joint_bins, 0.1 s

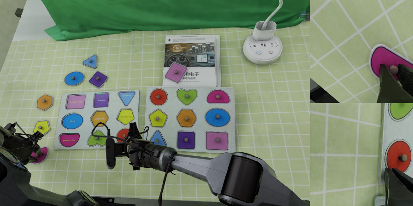R joints 71 128 -93 -22 36 -13, 219 186 20, 33 33 -88, 92 9 38, 4. L joints 53 96 -50 -1 46 -2, 169 518 17, -1 0 -100, 83 -56 -1, 21. Camera 1 -5 837, 41 13 -90, 6 -99 -12

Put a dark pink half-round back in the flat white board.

128 128 128 128 128 128 11 128 128 128 128 128 128 34
